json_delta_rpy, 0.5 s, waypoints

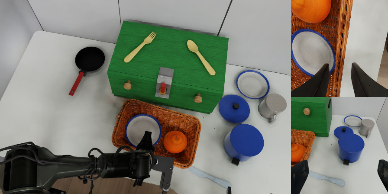R 118 -306 268, 88 -1 -47, 2 -100 5, 100. L 197 -12 127, 31 -2 -95, -95 1 -31, 30. Camera 12 -48 990, 42 8 -91, 20 -98 0

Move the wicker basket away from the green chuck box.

{"left": {"position": {"x": -2.8, "y": -20.0, "z": -10.9}, "rotation": {"roll": 2.8, "pitch": -0.6, "yaw": -3.6}}}
